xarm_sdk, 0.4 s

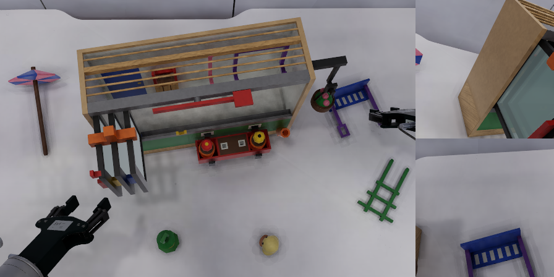R 444 -318 72, 46 23 -86, 14 -97 -19, 35. L 270 188 163, 71 -38 -60, -14 -91 40, 53. Camera 156 4 868, 30 0 -96, -1 -100 0
right.set_servo_cartesian([443.8, -318.3, 71.6, -167.8, -28.7, 2.3])
right.set_gripper_position(547)
left.set_servo_cartesian([269.7, 188.3, 162.8, 146.1, -44.0, 16.2])
left.set_gripper_position(829)

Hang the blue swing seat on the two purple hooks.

right.set_servo_cartesian([455.5, -321.3, 61.9, -174.1, -29.5, 10.5])
right.set_gripper_position(529)
left.set_servo_cartesian([295.3, 222.1, 176.8, 146.9, -49.2, 16.5])
left.set_gripper_position(838)
